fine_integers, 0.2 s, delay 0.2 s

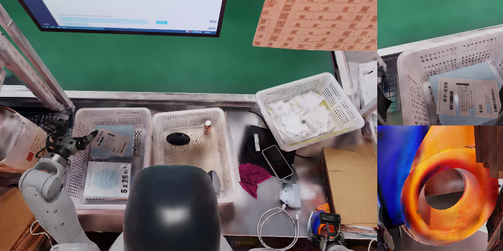R 133 -583 26, 46 -16 -87, -11 -99 12, 107. L 460 357 307, 93 -24 -26, -25 -97 0, 121. Camera 42 -32 1259, 41 0 -91, 3 -100 1
13272,-58325,2631,29042,-1238,7214,10700,45969,35745,30673,23644,-2957,18059,12060

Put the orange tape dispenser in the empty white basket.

13606,-57335,3852,29027,-1232,7193,6672,45969,35745,30673,23644,-2957,18059,12060
